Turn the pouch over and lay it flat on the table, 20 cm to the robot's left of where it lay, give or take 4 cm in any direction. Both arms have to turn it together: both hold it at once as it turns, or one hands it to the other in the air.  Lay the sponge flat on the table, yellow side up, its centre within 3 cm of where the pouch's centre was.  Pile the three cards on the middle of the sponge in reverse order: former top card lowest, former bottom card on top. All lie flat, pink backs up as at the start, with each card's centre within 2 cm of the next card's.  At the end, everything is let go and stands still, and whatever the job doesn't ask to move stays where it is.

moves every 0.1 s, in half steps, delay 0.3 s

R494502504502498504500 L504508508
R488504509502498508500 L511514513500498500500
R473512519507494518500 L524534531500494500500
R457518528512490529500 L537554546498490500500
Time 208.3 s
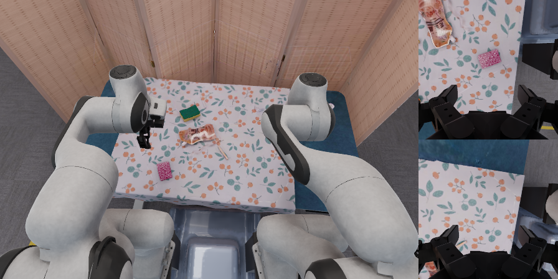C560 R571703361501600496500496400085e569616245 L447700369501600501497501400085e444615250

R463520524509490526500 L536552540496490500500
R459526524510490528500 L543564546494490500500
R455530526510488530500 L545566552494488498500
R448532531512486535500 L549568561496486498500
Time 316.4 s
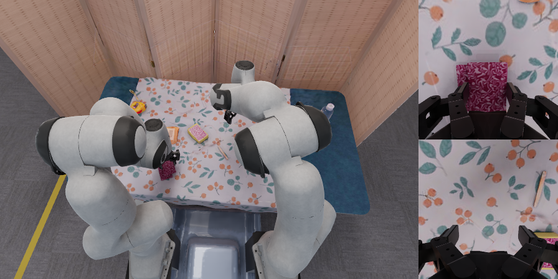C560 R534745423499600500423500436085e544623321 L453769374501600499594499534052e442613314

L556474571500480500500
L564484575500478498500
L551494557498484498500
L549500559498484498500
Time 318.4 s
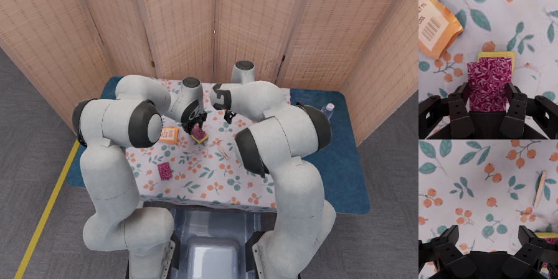C560 R534745423499600500423500436085e544623321 L484761416499600501577500564052e447624334

L509514514
L511508513
L511506513
L511506513
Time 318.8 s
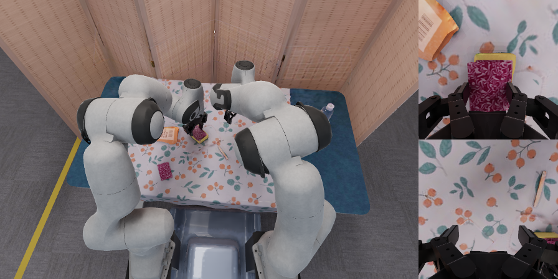C560 R534745423499600500423500436085e544623321 L484765417499600499576502565052e447627337

L511504513
L511500513
L511496513
L511494513
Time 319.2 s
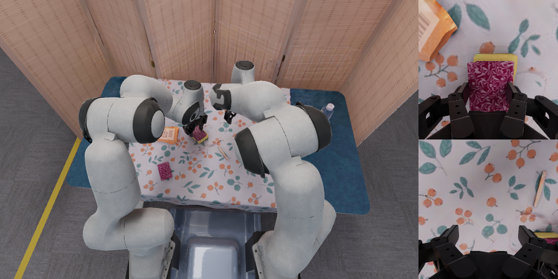C560 R534745423499600500423500436085e544623321 L484767417499600498576502565052e447628339

L511494513
L509494510
L506496506
L504498504
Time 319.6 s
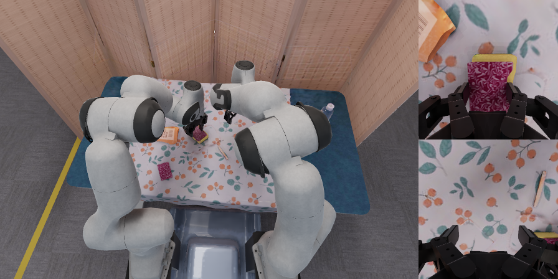C560 R534745423499600500423500436085e544623321 L485767418499600499576501565052e448629339

L502498504
hold
hold
hold
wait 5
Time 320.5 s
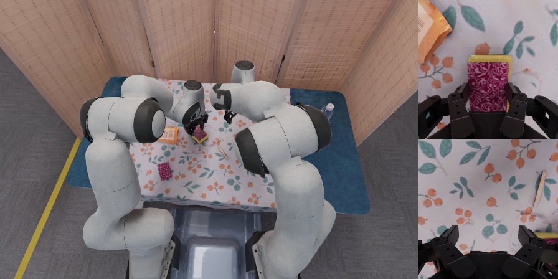C560 R534745423499600500423500436085e544623321 L486767419500600500576500565052e448629339

hold
L500500498500500500526
L500500498500500500526
L500500498500500500523
L500500498500500500514
L500500498500500500505
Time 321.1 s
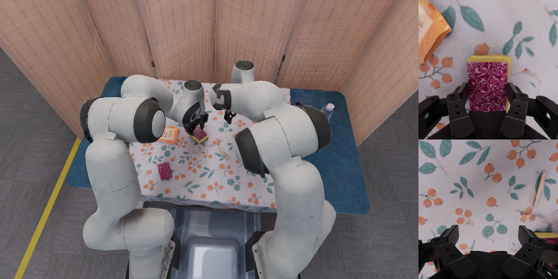C560 R534745423499600500423500436085e544623321 L486767419500600501576500565059e448629339

hold
hold
hold
hold
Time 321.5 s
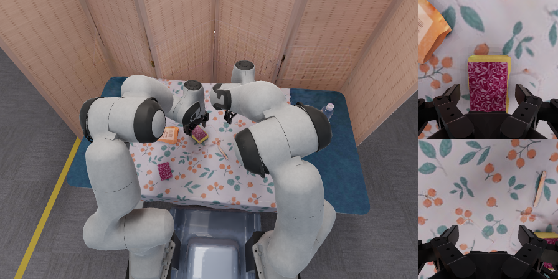C560 R534745423499600500423500436085e544623321 L486767419500600501576500565078e448628339

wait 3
L500492498
L500482498
L496466492
L491448486498502500500
L474440461498508500500
L456440434498512500500
L454452432496512500500
L444468419496514500500
L441480413496516500500
L437490405498518498500
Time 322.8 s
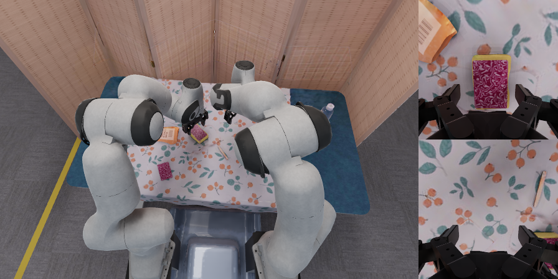C560 R534745423499600500423500436085e544623321 L484762417500600502577499563078e447625335

L450490421498516498500
L448490419500516498500
L446490419500518498500
L439492411500520498500
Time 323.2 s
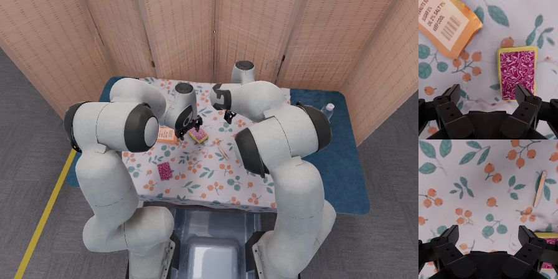C560 R534745423499600500423500436085e544623321 L476761408499600500581501558078e446620328

L448490423500516500500
L444490421502516500500
L444492419502516500500
L437494411502518500500
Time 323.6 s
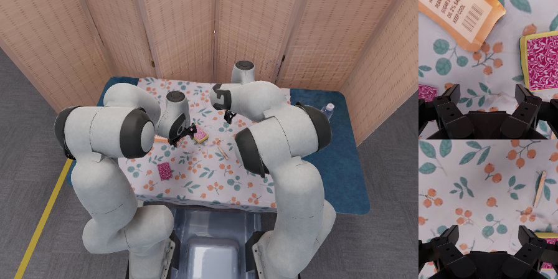C560 R534745423499600500423500436085e544623321 L469762398499600500585501552078e445617322

L446492425500516500500
L444494423502516500500
L442496421502518500500
L437500415502520500500
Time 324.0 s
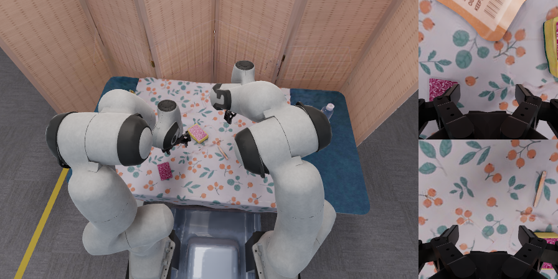C560 R534745423499600500423500436085e544623321 L463763390500600500588500547078e444614316

L437512417502518500500
L442520427502516502500
L451524441502512502500
L464530458500510502500
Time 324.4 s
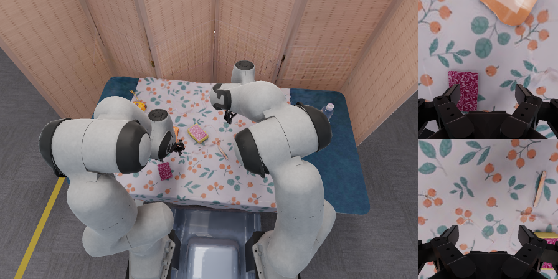C560 R534745423499600500423500436085e544623321 L455764378500600500592500539078e445612311

L473530473500508500500
L481532485
L487534489
L491530490
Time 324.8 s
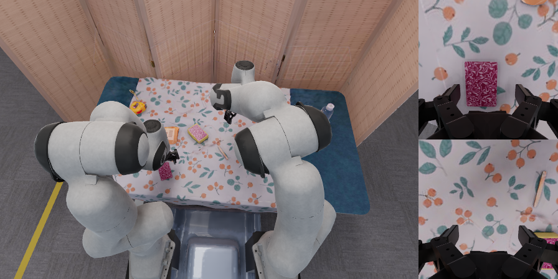C560 R534745423499600500423500436085e544623321 L450768371499600501594500534078e444612310

L496528492
L500526496
L502524500
L502520502
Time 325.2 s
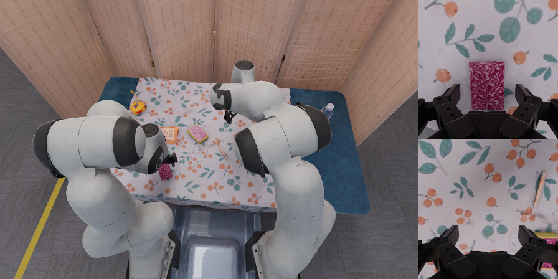C560 R534745423499600500423500436085e544623321 L448771369500600501595500533078e441613313

L500518504
L498514504
L498510504
L496508504
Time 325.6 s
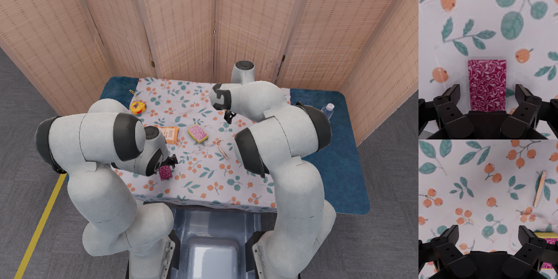C560 R534745423499600500423500436085e544623321 L448774368500600501595500533078e440614317

L498506504
L498504504
L498504504
L498504504
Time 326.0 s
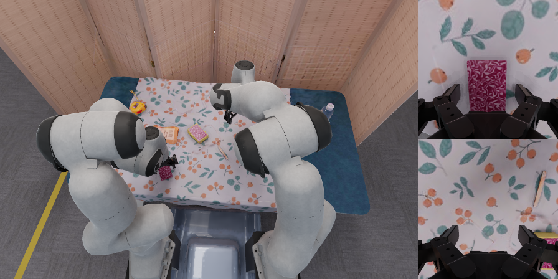C560 R534745423499600500423500436085e544623321 L448775368500600501595500533078e440615318

L498504504
L498504502
L498504502
L498504502
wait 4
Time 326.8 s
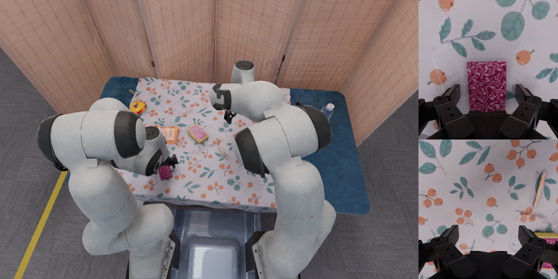C560 R534745423499600500423500436085e544623321 L448775369500600501594500533078e440615319

hold
L498502498
L500502498
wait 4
L498500500500500500472
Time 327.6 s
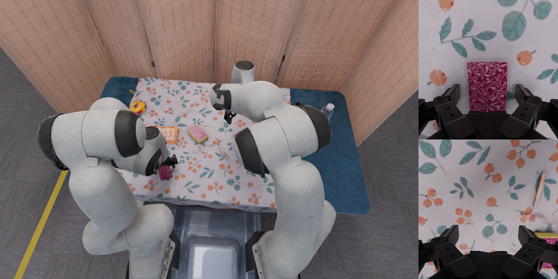C560 R534745423499600500423500436085e544623321 L448776369500600500594500533078e440616319

L498500500500500500472
L498500500500500500475
L500500500500500500485
L500500500500500500494
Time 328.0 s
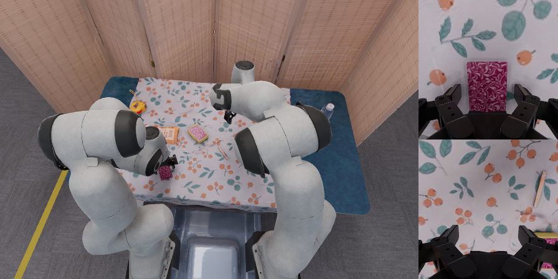C560 R534745423499600500423500436085e544623321 L448776369500600500594500533070e440616319

hold
hold
hold
hold
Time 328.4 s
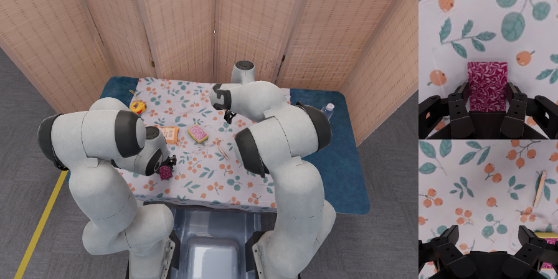C560 R534745423499600500423500436085e544623321 L448775369500600501594500533052e440615319

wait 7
L500498498
L500492498
L504474504
L509458510500498500500
L520432529500496502500
L526410545500494504500
L535408560500492504500
L542414566502490504500
L544428566500490504500
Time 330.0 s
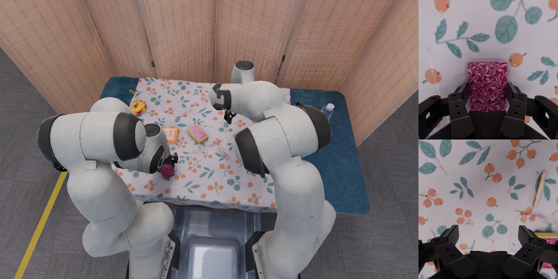C560 R534745423499600500423500436085e544623321 L451773371502600500593499537052e441614316

L550448565500486502500
L558464567498484502500
L564474571498484500500
L551486553496488500500
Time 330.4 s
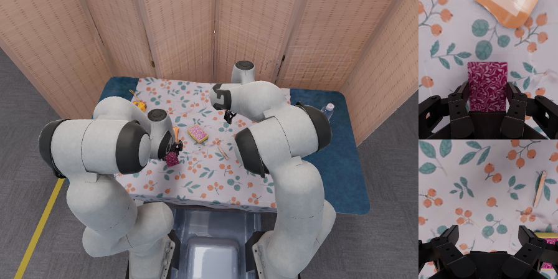C560 R534745423499600500423500436085e544623321 L456763382500600501591499541052e445612311

L553492557496488500500
L553494561496486500500
L560492573498484500500
L549490559498488502500
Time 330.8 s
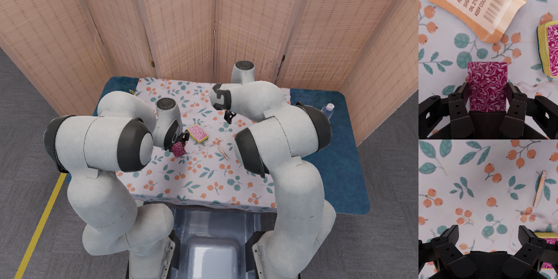C560 R534745423499600500423500436085e544623321 L464759391500600502588499548052e446613314

L550490563498488502500
L550490565496486502500
L556488575496486502500
L545488562498490502500
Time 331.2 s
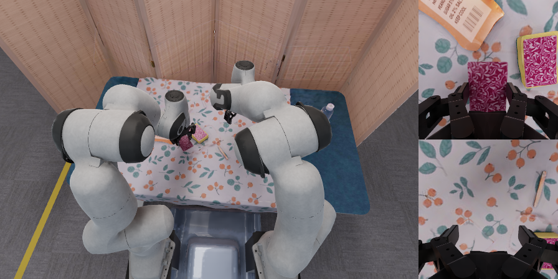C560 R534745423499600500423500436085e544623321 L471759400500600502584499554052e445616320

L548494564498490502500
L545498560498488502500
L543498556498488502500
L539508548498492502500
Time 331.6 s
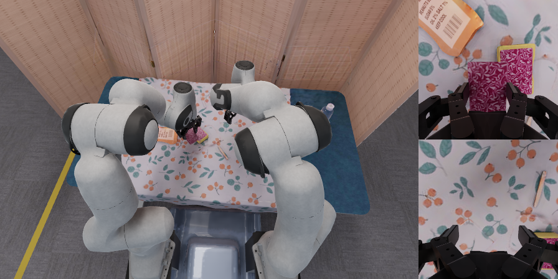C560 R534745423499600500423500436085e544623321 L478758409500600501580499560052e446619327

L530514538498494502500
L524516529
L515516519
L511510513
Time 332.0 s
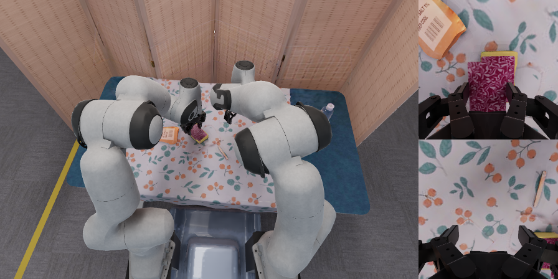C560 R534745423499600500423500436085e544623321 L483760416500600501577499564052e448623333

L509506510
L509502510
L511496509
L511496511
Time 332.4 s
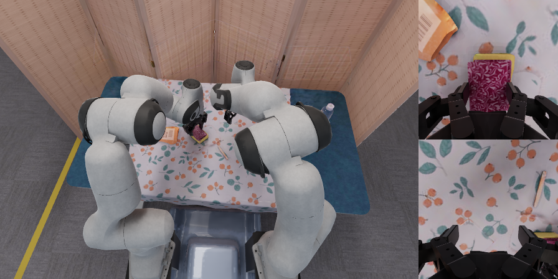C560 R534745423499600500423500436085e544623321 L485765418500600499576501565052e449627337

L513496511
L513492511
L513490511
L513486511
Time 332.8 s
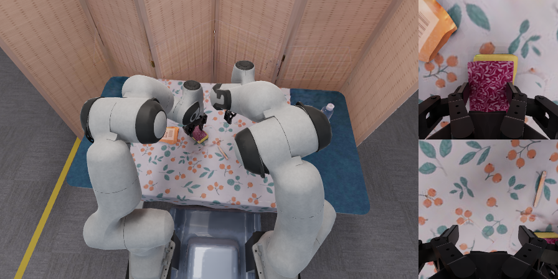C560 R534745423499600500423500436085e544623321 L484768417499600498576502565052e449628339

L511484511
L511482509
L511482509
L511482509
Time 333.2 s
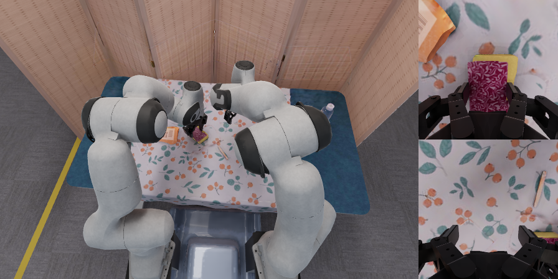C560 R534745423499600500423500436085e544623321 L484768418499600498576502565052e449629339

L511482509
L511484509
L510484507
L506486504
L502488502
L500490500
L500490500
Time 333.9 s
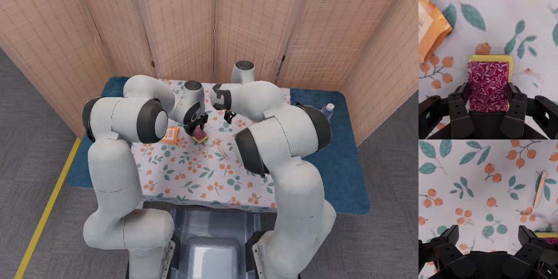C560 R534745423499600500423500436085e544623321 L486768419499600499576501565052e449629339

L500490500
L500490500
L500490500
L500490500
L500492498
L500492498
L498496496
L498496496
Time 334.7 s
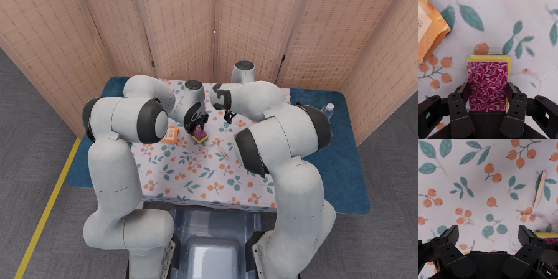C560 R534745423499600500423500436085e544623321 L486767419499600500576500565052e449629339

L498496496
L498496496
L498496496
L498496496500500500526
L498498496500500500526
L498498494500500500525
L498500494500500500521
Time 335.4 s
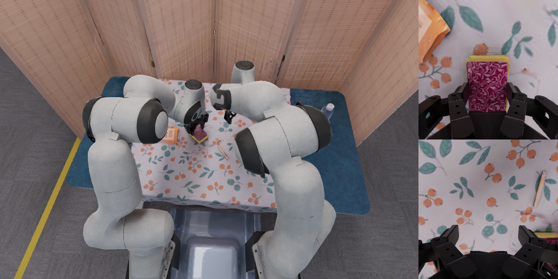C560 R534745423499600500423500436085e544623321 L486767419499600500576500565053e449629339

L498500494500500500512
L498500494
L498500494
L498500494
